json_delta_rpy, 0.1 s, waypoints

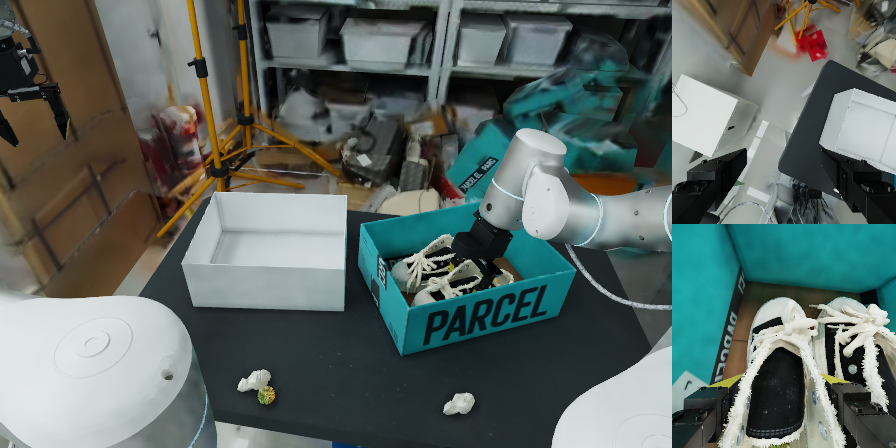R 829 -155 68, -14 22 -96, 84 55 0, 73. L 714 721 425, 1 -3 -100, 46 -89 3, 84. Camera 64 5 830, 77 15 -63, 19 -98 0

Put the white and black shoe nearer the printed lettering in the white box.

{"right": {"position": {"x": 0.7, "y": 0.3, "z": 3.7}, "rotation": {"roll": -0.2, "pitch": -0.3, "yaw": 0.1}, "grip": 0.37}, "left": {"position": {"x": -0.2, "y": 0.3, "z": -0.1}, "rotation": {"roll": 0.0, "pitch": -0.4, "yaw": 0.2}}}
